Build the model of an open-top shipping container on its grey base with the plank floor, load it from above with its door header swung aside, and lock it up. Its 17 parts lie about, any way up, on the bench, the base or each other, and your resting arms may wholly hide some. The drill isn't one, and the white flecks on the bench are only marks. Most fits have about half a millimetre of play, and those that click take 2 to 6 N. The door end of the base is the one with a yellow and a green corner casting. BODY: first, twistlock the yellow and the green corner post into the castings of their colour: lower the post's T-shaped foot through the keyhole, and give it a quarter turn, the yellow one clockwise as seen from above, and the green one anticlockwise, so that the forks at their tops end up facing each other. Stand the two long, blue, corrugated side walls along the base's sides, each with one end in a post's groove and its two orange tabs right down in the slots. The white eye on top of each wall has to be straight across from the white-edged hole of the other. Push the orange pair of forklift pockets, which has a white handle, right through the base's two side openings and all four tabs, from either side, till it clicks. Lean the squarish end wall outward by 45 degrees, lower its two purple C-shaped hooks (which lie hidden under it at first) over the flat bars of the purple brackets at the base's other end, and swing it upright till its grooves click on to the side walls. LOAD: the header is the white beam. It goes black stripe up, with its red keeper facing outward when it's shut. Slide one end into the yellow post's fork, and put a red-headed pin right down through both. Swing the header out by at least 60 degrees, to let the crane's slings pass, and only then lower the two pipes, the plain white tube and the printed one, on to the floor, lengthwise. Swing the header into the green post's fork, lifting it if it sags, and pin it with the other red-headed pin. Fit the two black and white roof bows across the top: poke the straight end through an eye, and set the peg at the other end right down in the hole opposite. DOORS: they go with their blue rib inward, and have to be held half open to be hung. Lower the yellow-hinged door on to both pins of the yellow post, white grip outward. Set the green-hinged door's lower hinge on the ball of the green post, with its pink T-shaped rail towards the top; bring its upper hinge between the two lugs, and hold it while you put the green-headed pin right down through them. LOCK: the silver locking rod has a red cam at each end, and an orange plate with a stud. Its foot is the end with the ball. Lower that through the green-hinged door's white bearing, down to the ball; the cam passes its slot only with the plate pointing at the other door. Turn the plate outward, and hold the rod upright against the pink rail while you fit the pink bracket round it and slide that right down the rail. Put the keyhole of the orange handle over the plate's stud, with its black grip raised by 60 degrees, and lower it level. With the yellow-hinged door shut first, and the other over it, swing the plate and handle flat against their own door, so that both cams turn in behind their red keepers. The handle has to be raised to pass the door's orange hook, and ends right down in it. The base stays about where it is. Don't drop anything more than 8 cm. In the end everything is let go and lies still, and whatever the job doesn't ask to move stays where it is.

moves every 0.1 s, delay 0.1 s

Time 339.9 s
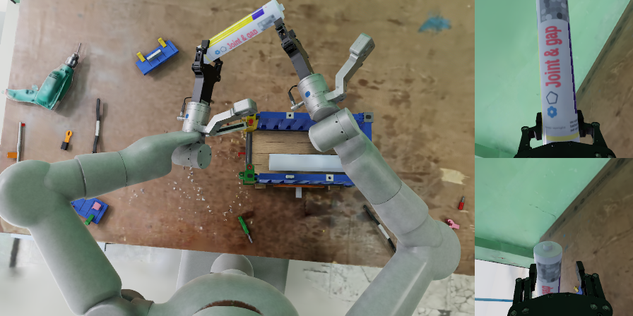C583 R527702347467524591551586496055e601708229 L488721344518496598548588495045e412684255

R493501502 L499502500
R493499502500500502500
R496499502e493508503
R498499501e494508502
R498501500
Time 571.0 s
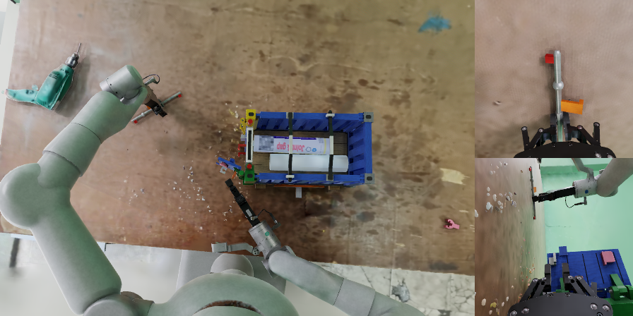C583 R496771265444500583500400500016e603747179 L444788325514599506446503584009e410690254

hold
R491497504493497500509 L500501500
R483494508486493500509 L500502500
R483487507486490499506 L500502500501500500514
R486487504487489497500 L499501500501500500514
R493490498488489495500 L499501499500500500511
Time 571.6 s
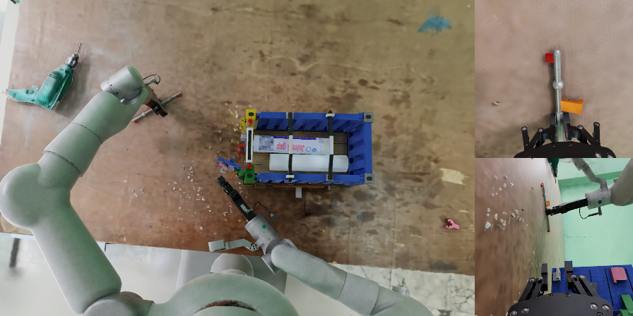C583 R489771266434520573496403523024e605744184 L444788325514599507446502584019e410690254

R497491495489489494500
R506495491490489491500 L499497500
R511496490491489490500 L499494499
R521500489492490488500 L498486499
R527502489492491487500 L496481499
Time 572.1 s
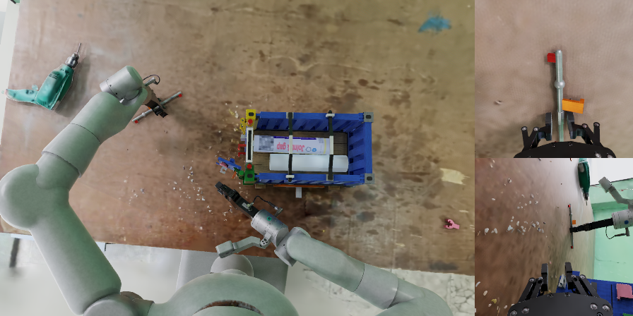C583 R492771259427544552475412540024e613735189 L444786324515599506446503584021e409689253

R533503491493493486500 L495477500
R536503494495494487500 L495477500
R530502496496496490500 L496481500
R531503497496498491500e510484490 L503478498500501495500
R533503496496498490500e510484488 L511473495500502490500
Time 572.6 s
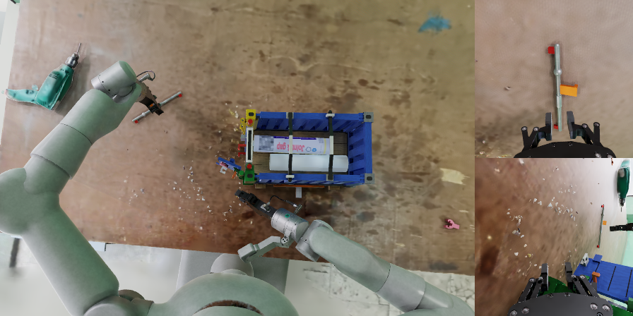C583 R507773255433564538453424546024e620723187 L444776323517598506447504585021e406684251

R537505495496498489500 L514469496501502488500
R537504495496499490500 L514468494501502488500
R539503497496500490500 L512467492501502489500
R539502497496500490500 L512467491502503489500
R524500500499500494500 L507479495502502493500
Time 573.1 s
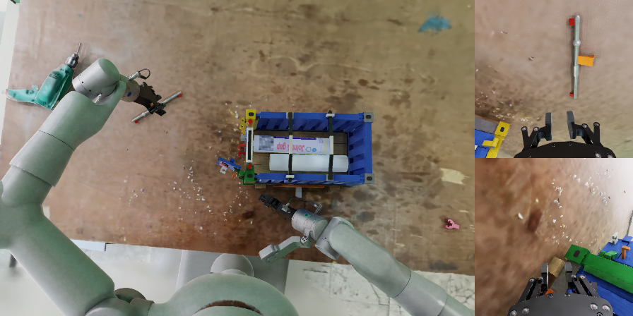C583 R526776251445578530440438551024e625714182 L451761319537593506453514587021e399681245

R524499500499501494500 L506480493501501492500
R531500497497501493500 L508474488501502490500
R538500498496502492500 L508467486501503488500
R525500500498502495500 L505479492501502493500
R525498500499502494500 L504480491501501493500
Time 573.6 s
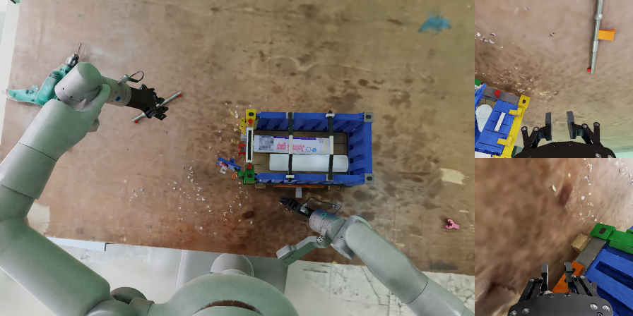C583 R539777250455585528435447555024e627706177 L454750314551586505458519589021e393680238

R531498498497502493500 L507475485501501490500
R538497498497502492500 L507469483502501488500
R525498500499502495500 L504481490501501493500
R525497500498503495500 L503481490501501493500
R531496497497503494500 L505475485501502490500
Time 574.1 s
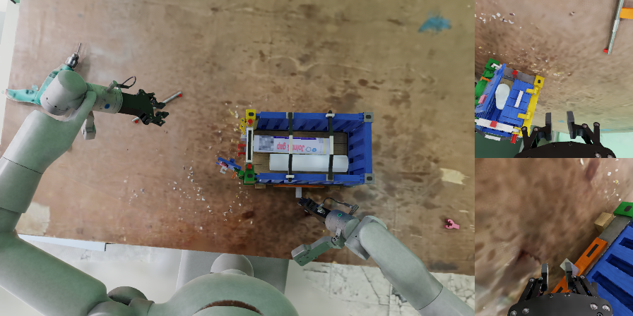C583 R552776248464590524432457559024e628699173 L457740308563577505463524590021e387681231

R539494498498503493500 L505469482502502488500
R525496499499502496500 L502481490501501493500
R525496499498503495500 L502481490501500492500
R530494497497504494500 L504475486501501490500
R538492498498505493500 L503470483502501488500
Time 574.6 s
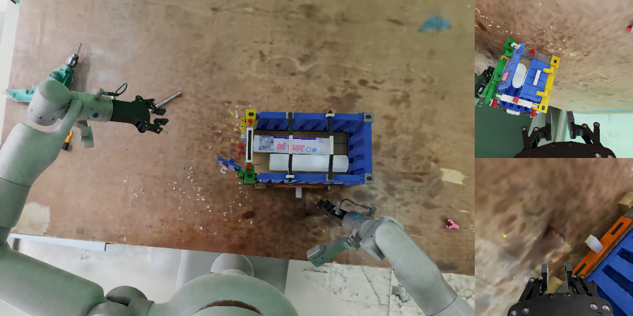C583 R567774246475594521431467564024e628693168 L459728300576565504470529591021e383683224

R524495499499503496500 L502481490502501493500
R524494498498504496500 L501481490501501493500
R530491496497505495500 L502474486501501490500
R538489497498505494500 L501468485502501488500
R524493499499503496500 L500481491502501493500
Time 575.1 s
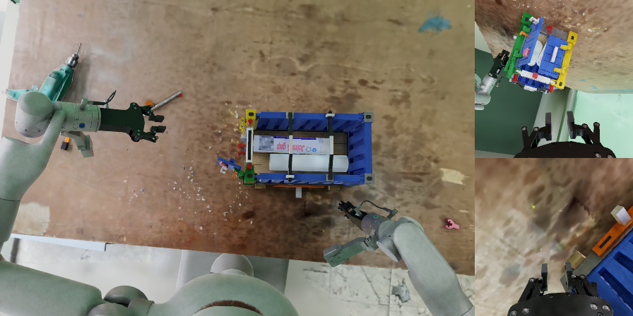C583 R582771244484597519433476570024e628688163 L461716294586551504477532592021e380685218

R524492499499504496500 L500493497
R529489497498505496500
R537487496498507494500
R523492498499504496500e497485495
R522490498499504497500e496483495
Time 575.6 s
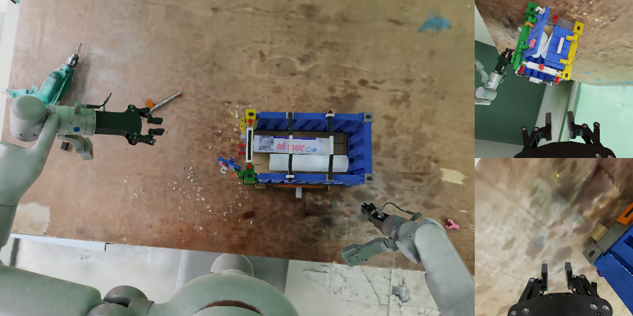C583 R595766244493598518437482576024e626683158 L461714293587549504478531592021e379686216

R529491492497506496500
R537488493497507494500
R522491497499504497500
R521489499500505497500
R528485497499507496500
